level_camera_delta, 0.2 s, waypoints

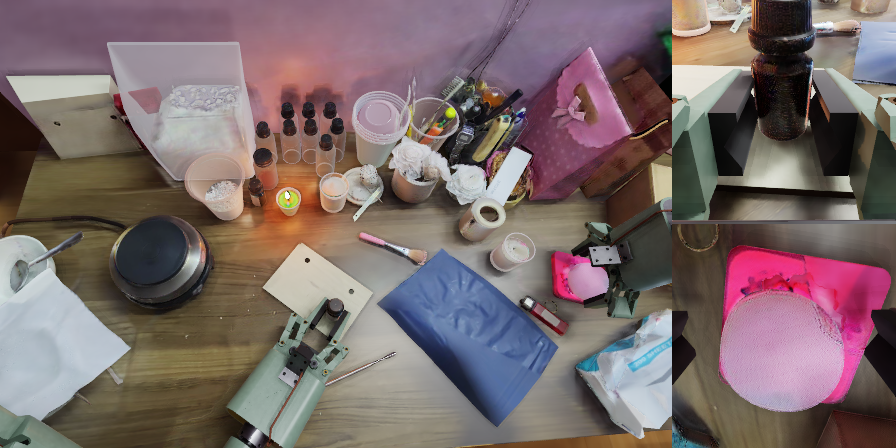R 450 590 181, -1 100 0, 5 0 100, 75. L 26 598 119, 51 26 82, 85 0 -53, 25. Camera 626, 5 91 42, 100 -5 0

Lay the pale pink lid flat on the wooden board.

R500505499500498499500 L500499500500500499490
